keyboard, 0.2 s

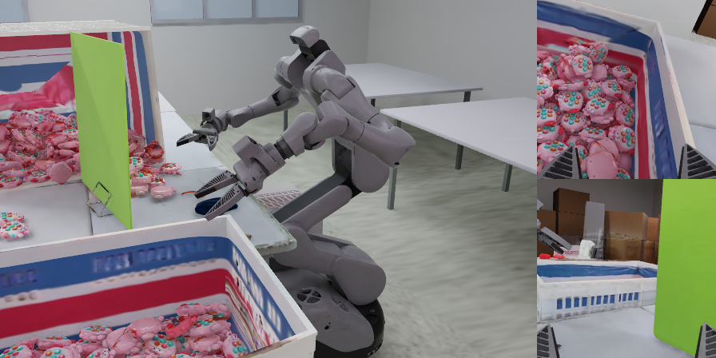R -281 564 1912, -20 6 -98, -98 -8 20, 119. L -167 535 1271, -81 55 -18, -37 -26 89, 87. Base. Camera 760, 0 34 94, 100 0 0

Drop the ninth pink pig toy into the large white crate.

L> w1
